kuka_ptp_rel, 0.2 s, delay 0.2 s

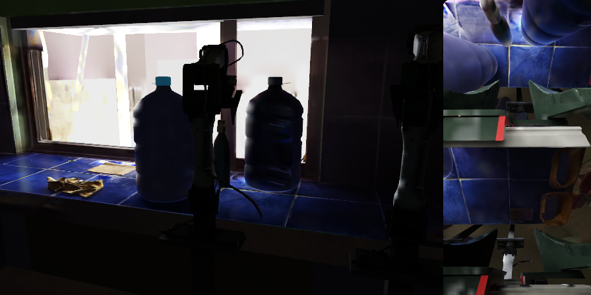R joints -10 85 111 -87 -5 -10, 275 -294 327, 49 -1 -87, 0 -100 1, 87. L joints 10 84 100 -71 5 7, 319 298 302, 58 1 -81, 3 -100 1, 70. Camera -852 -73 475, 93 30 -22, 31 -95 0

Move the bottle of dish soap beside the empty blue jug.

L: PTP_REL {A1 -0.11, A2 -1.83, A3 -7.98, A4 12.68, A5 -2.90, A6 -2.24}
L: GRIP(69.3)
